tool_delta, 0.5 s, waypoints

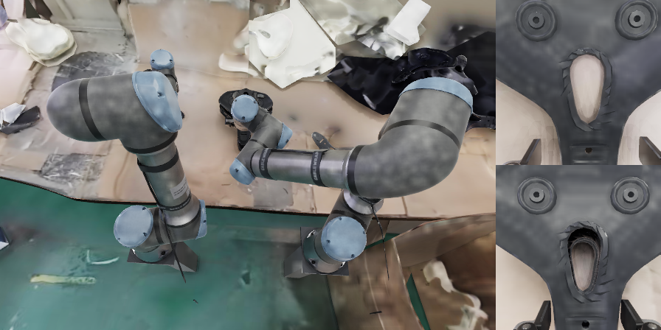R 2 850 616, 0 89 45, 100 2 -5, 66. L -334 901 744, -20 97 15, 42 -5 91, 88. Camera 959, 2 89 46, 100 -2 0

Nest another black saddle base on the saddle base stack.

R498501505500500500522 L500499507499500500460
